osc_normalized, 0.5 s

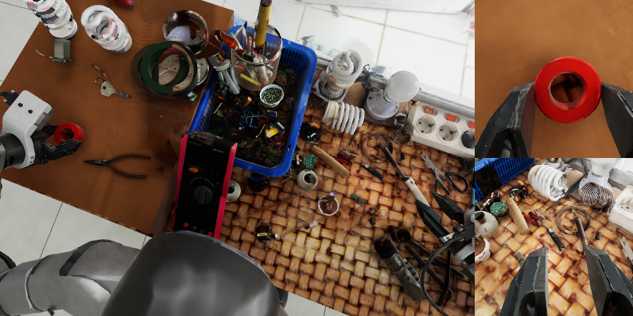R 286 -293 126, 61 63 -48, 71 -71 -2, 29. L 145 363 135, 54 -10 -84, -17 -99 0, 49. Camera 112 6 689, 20 8 -98, 38 -92 0

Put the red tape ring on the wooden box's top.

[0.000, 0.000, 0.000, 0.000, 0.000, 0.000, 0.25, -0.002, -0.002, -0.064, -0.004, 0.003, -0.001, -0.67]
